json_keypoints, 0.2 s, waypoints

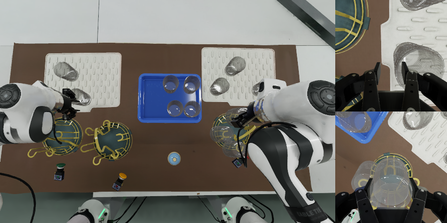R 505 -301 228, 0 1 -100, 59 -81 -1, 68. L 568 420 87, 7 1 -100, 100 2 7, 40. Camera 449 -1 856, 12 -2 -99, -1 -100 2
{"right": {"points": [504.8, -302.4, 348.3, 478.8, -265.6, 228.7, 530.3, -336.9, 227.9]}, "left": {"points": [559.7, 419.1, 206.7, 597.9, 420.7, 89.0, 537.6, 419.6, 84.9]}}

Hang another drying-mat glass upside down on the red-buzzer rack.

{"right": {"points": [508.6, -302.0, 312.6, 493.7, -281.6, 192.9, 521.7, -320.5, 192.4]}, "left": {"points": [566.1, 420.2, 201.7, 604.8, 421.5, 84.2, 545.0, 420.3, 79.8]}}
